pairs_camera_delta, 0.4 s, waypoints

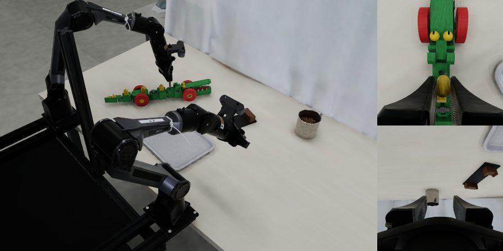R 143 27 1137, 52 21 83, -66 -51 55, 43. L -76 -192 1480, 20 68 70, 14 69 -71, 15. Camera 967, 0 -74 -68

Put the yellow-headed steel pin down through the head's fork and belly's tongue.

R: position x=+0 y=+0 z=+0 grip=+1 | L: position x=-1 y=-1 z=+3 rotation rx=+0.7 ry=+0.2 rz=+0.3 grip=-15
